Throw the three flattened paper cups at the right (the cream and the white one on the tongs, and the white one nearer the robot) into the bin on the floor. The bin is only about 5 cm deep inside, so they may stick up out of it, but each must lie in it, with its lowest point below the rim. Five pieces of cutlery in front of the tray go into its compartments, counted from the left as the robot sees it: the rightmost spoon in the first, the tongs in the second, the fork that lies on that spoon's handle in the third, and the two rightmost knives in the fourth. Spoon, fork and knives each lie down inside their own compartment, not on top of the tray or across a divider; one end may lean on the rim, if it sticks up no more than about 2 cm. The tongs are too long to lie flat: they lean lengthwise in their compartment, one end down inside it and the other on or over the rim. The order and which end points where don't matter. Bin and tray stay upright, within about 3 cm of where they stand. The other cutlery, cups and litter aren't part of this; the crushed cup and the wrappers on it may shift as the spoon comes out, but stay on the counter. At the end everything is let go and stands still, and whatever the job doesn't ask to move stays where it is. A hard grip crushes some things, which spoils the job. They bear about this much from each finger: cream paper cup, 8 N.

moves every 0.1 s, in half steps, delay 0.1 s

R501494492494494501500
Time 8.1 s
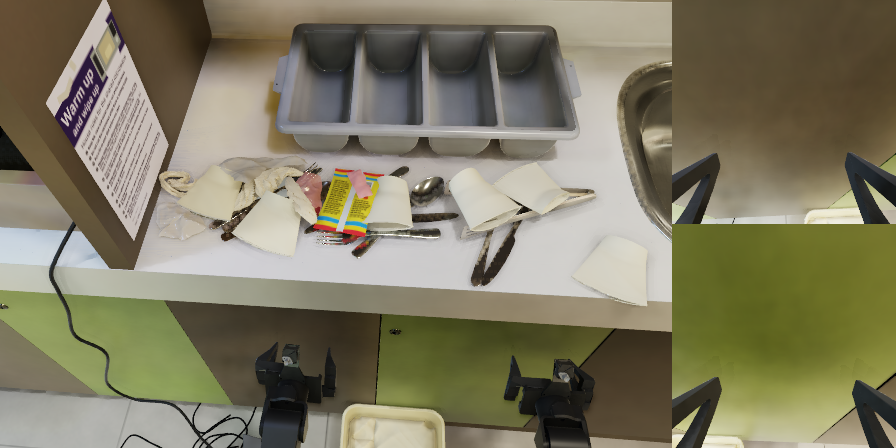C555 R584755339509536593600499491099e584764221 L472754347512536592599500487099e446764232

R501484484490486501500 L500496502
R509464469482474496500 L500496502
R518452456473466492500 L500496502
R524432454475462486500
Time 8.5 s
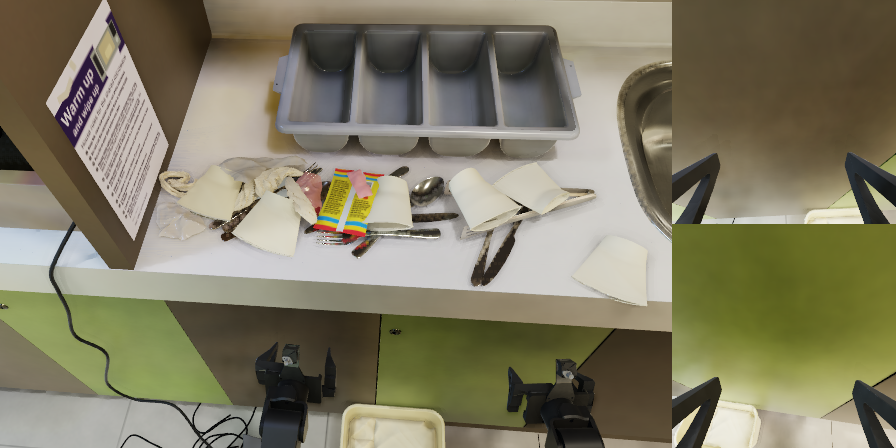C555 R582756333493551586600504505099e593761221 L472754347512536592599500487099e446764232

R522426454473460486500
R520412458472460482500
R524406458472462479500
R523384464474466476500e683352586
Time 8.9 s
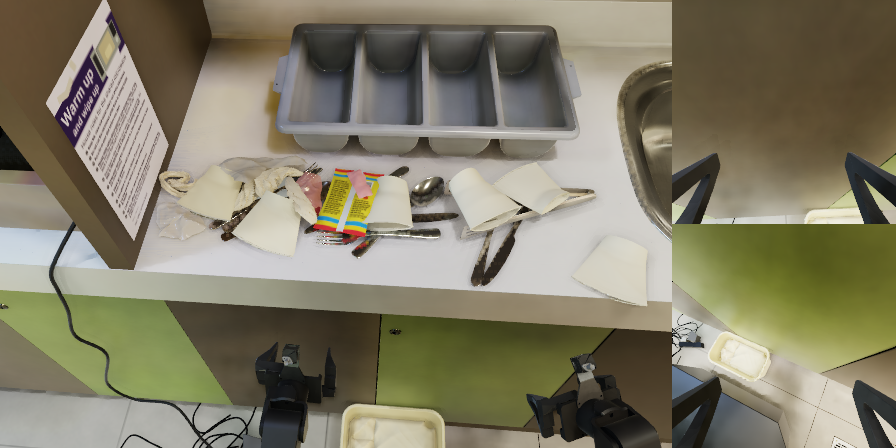C555 R585746322473574562594506534099e620747227 L472754347512536592599500487099e446764232

R525372468471470473500e714256595
R521366466473468464500
R520362474479478468500
R511362487488488481500e551284550
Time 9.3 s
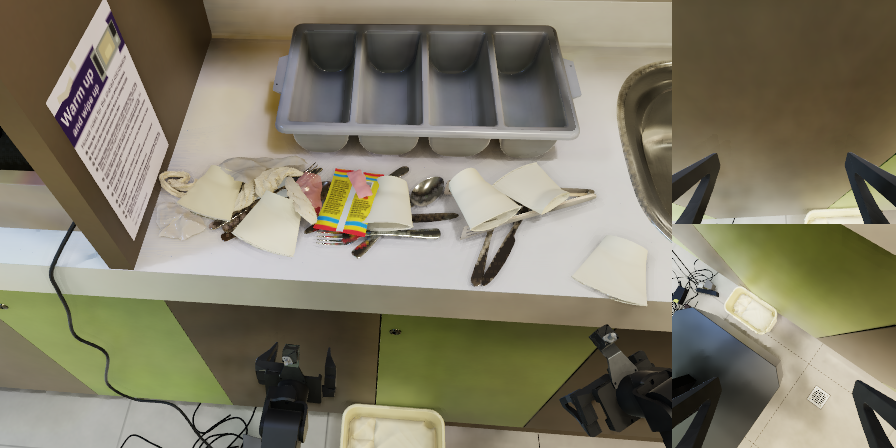C555 R589722315474589537587505549099e653708244 L472754347512536592599500487099e446764232

R515364493492494483500e524302522
R518358500493502485500e505308506
R520344504489508489500e489300493
R535330529487530491500e473282492
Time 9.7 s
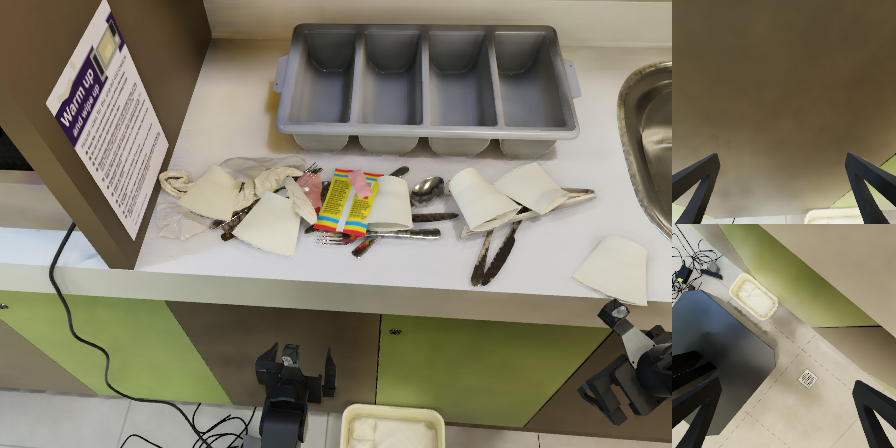C555 R588702314478593531583501555099e658678251 L472754347512536592599500487099e446764232

R547314550487552491500e455256490
R555324575487574491500e442262503
R561338595489592491500e428268523
R564362609491604491500e417282536
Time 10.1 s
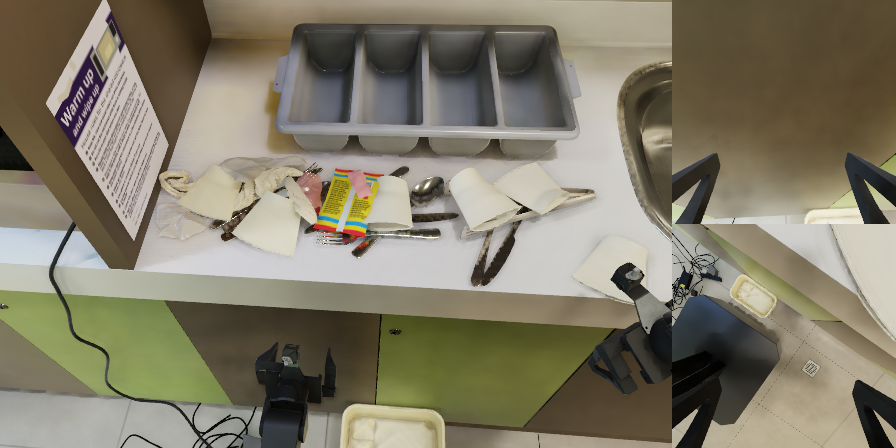C555 R590688319483595527590504544099e655657256 L472754347512536592599500487099e446764232

R567390612495608490500e411310540
R558426607497594490500e414358552
R536466589495568494500
R527492574494558501500
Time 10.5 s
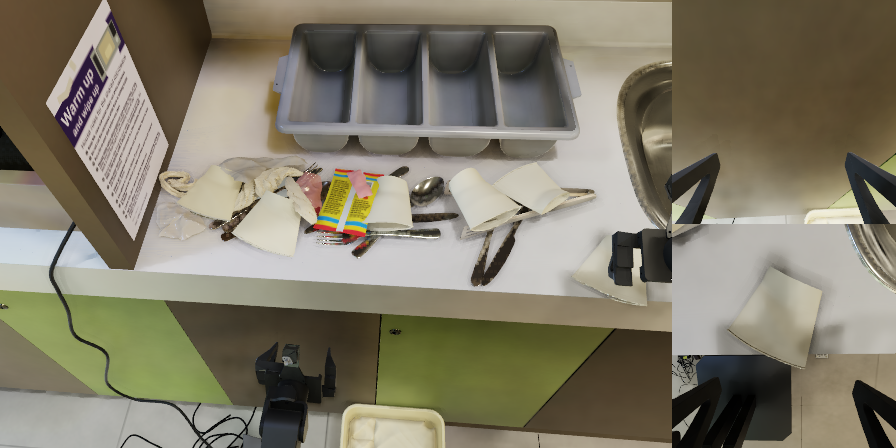C555 R599671338505596528598500483099e641628266 L472754347512536592599500487099e446764232

R525494574496554502500
R516492561496540500500
R514494545498530500500e455468536
R510498523500518500500e471476515
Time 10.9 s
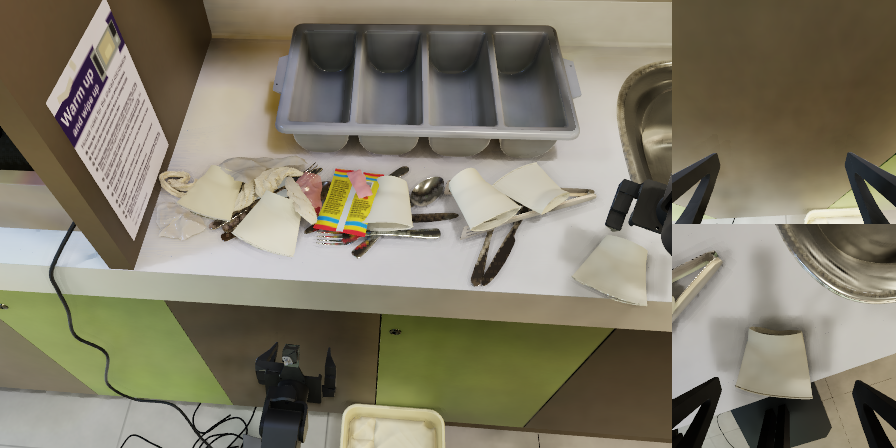C555 R603670351511597522587501451099e632622276 L472754347512536592599500487099e446764232

R509492509502506496500
R504486504
R504490502
R504494502
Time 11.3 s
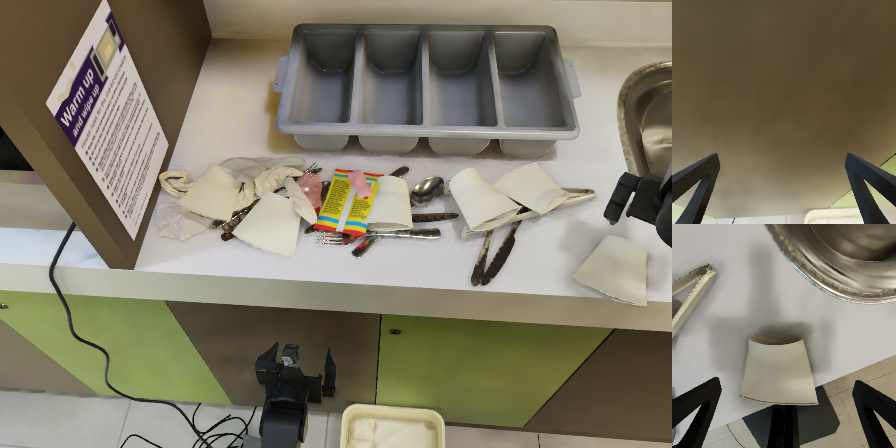C555 R603670352512597521585501447099e629620278 L472754347512536592599500487099e446764232

R504492504
R502494502
R500496502
hold
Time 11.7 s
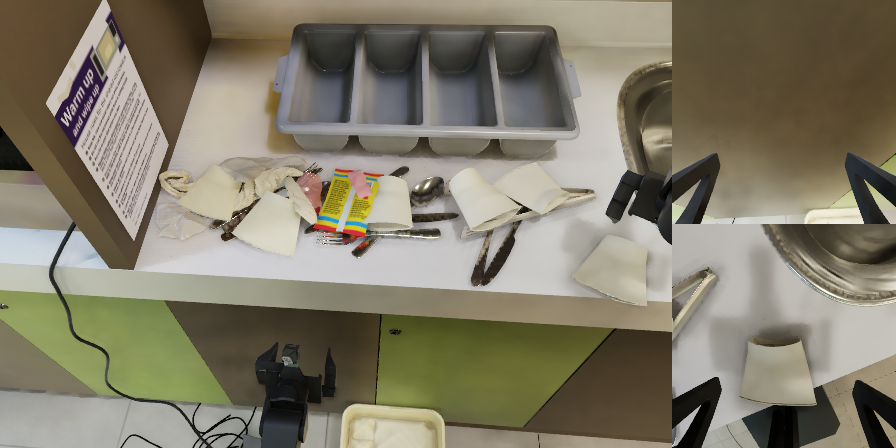C555 R604670352512597521585501447099e629620278 L472754347512536592599500487099e446764232

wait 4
R494514505
R491530509500498500500
R481560510496492500500
R475582510494490503500
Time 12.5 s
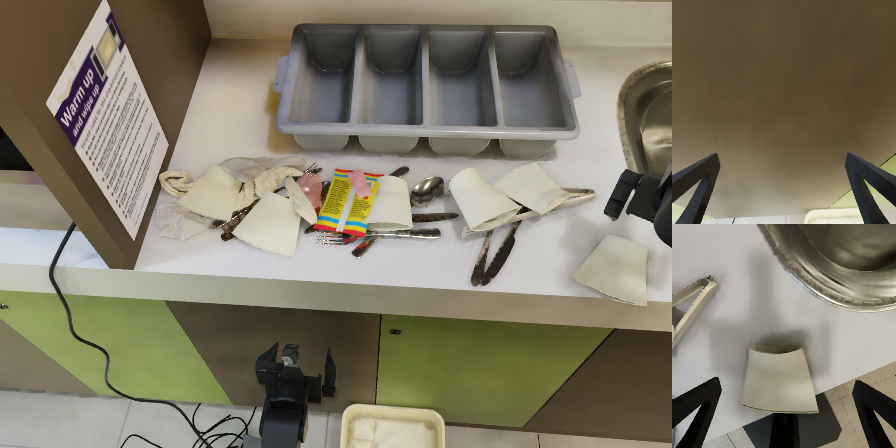C555 R604672355514596524584501446099e629621280 L472754347512536592599500487099e446764232

R476586500494492503500
R483578494496492502500
R491558489496494504500
R497546486495498507500
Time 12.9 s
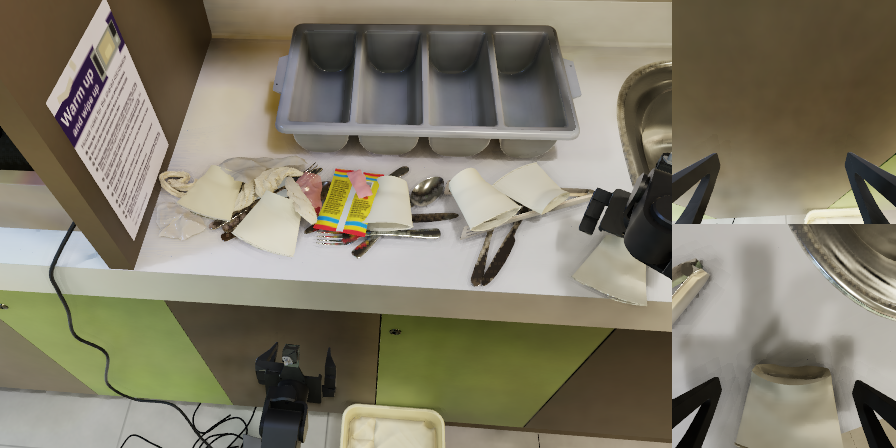C555 R601684357515596524586499450099e631628286 L472754347512536592599500487099e446764232

R495526488
R495514488
R495508490
R497508490
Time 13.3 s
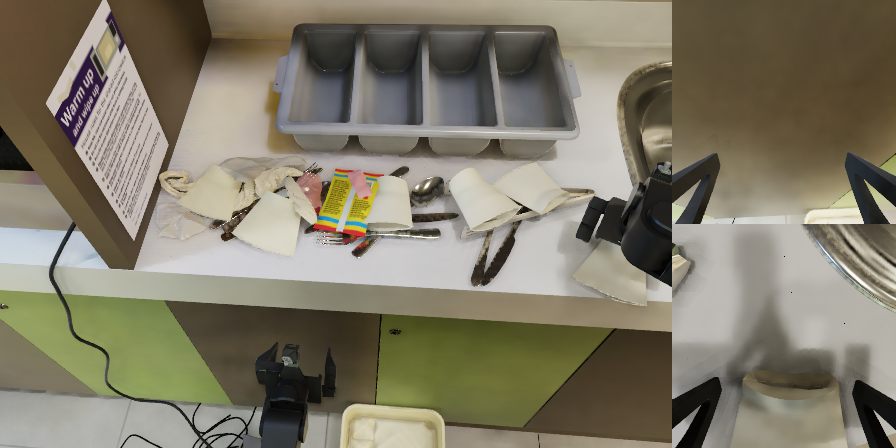C555 R601688357514596522586499450099e633631287 L472754347512536592599500487099e446764232

R497508490e512516499
R497508490e512516499
R499510494
R497506494
hold
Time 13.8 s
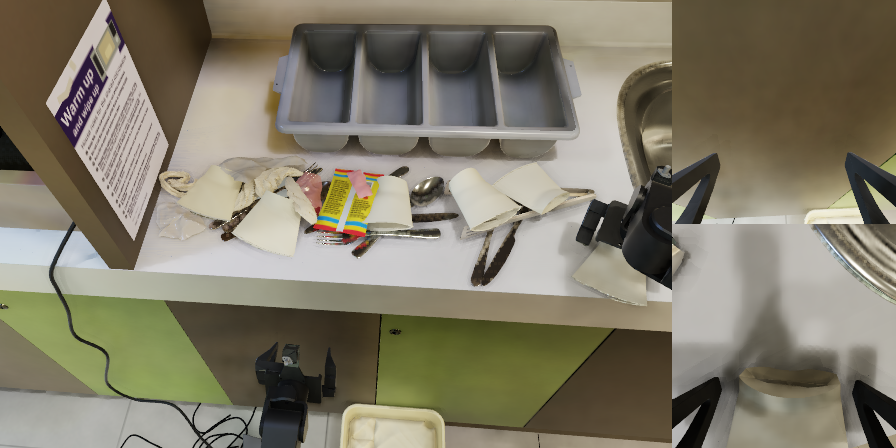C555 R601689356512597522587500450099e634633287 L472754347512536592599500487099e446764232

hold
hold
hold
hold
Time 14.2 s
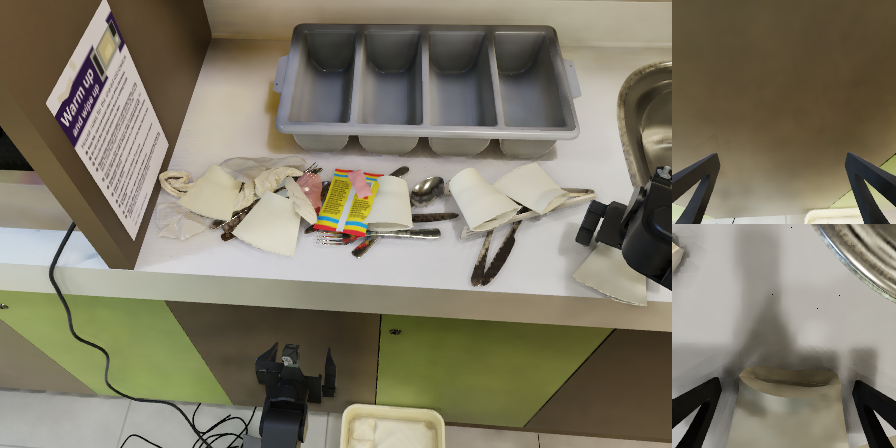C555 R601690356512597522587500450099e634633287 L472754347512536592599500487099e446764232

hold
R500500500500500500460
R500500500502500500460
R498500500500500500471
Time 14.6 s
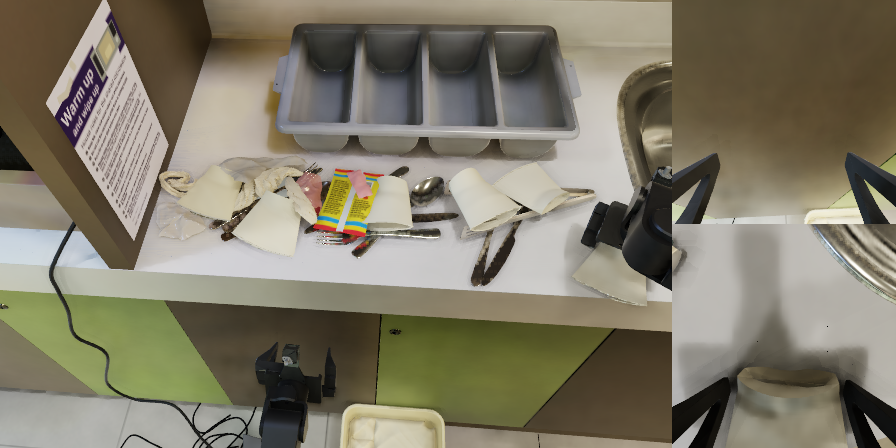C555 R601689356512597522587500450085e634633287 L472754347512536592599500487099e446764232

R498500500500498500491
R500500502500500498494
R500500500500500498494
R500498500500500500494
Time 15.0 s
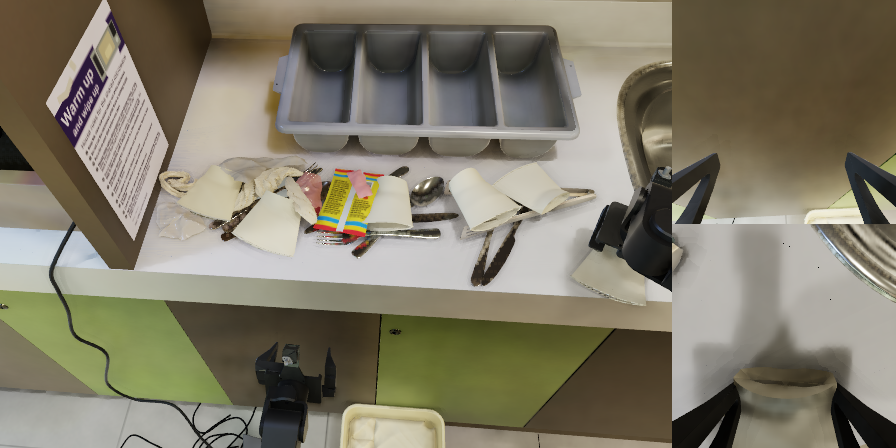C555 R601690355512597522587501450062e634633287 L472754347512536592599500487099e446764232

R500498500500500500504
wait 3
R500480500
R500462500
R497428486
R493408470
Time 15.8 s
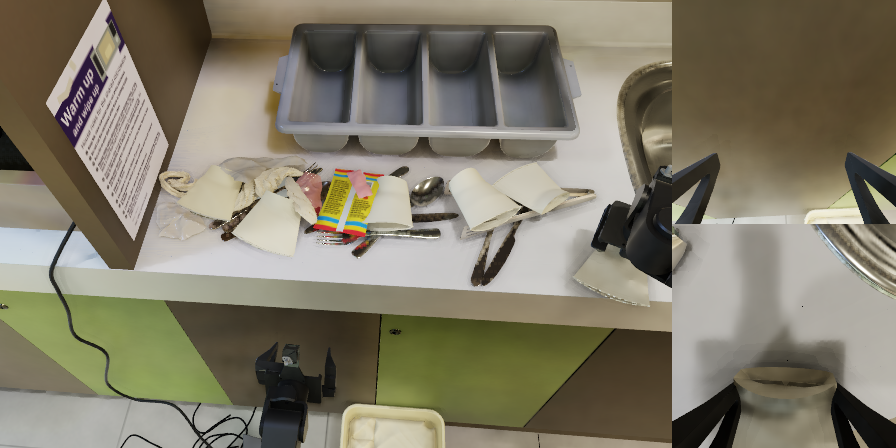C555 R600686353511597520587500451062e634631285 L472754347512536592599500487099e446764232

R493418467
R491444467
R492480477
R493498491
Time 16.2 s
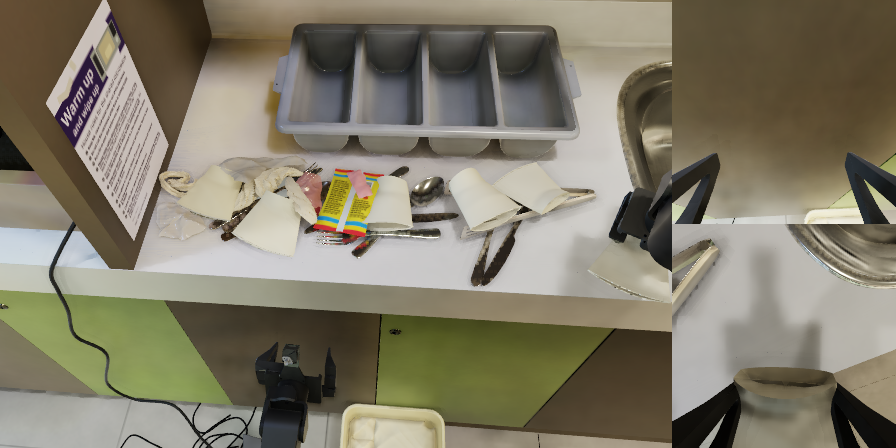C555 R600672348511597523586502450062e632623278 L472754347512536592599500487099e446764232

R496500498
R496500498
R496500498
R496500498
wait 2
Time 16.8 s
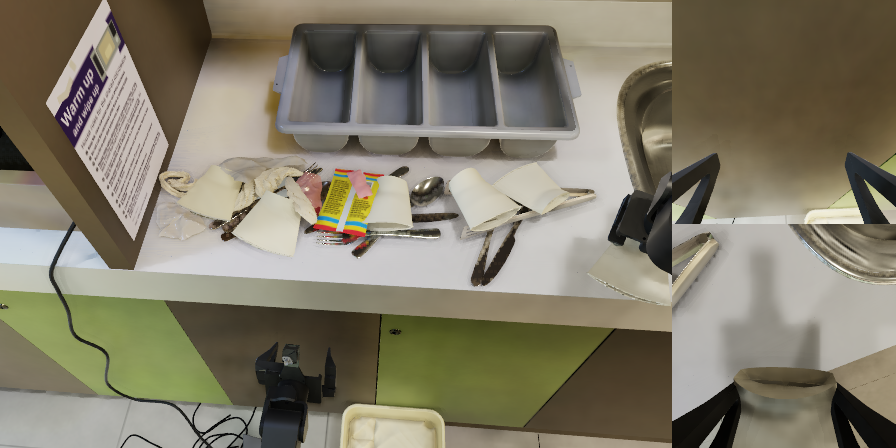C555 R599672347512597522587501450062e632622277 L472754347512536592599500487099e446764232

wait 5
R499500492500490500500
R497500484500480500500
R497498466500466500500
R500500454500454502500
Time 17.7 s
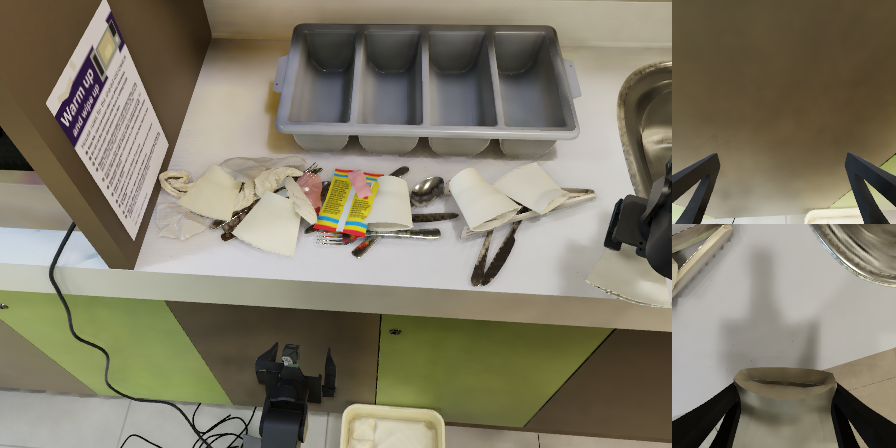C555 R597672345510597523592499461062e633622275 L472754347512536592599500487099e446764232

R501502446502448502500
R497506444502446502500
R491510443502444502500
R489510445504442504500
